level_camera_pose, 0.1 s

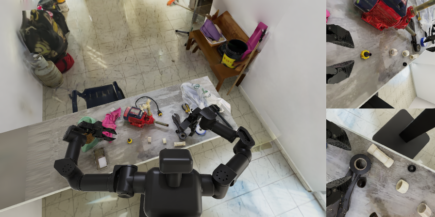R 170 1270 488, -17 97 -16, -69 0 73, 62. L -368 1235 443, 71 71 -3, -3 0 -100, 32. Camera 1337, -1 88 48, 100 1 0
R542817372483597484431500573062 L408809361571571497497500400032

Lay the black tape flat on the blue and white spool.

R538817369481597482431500573075
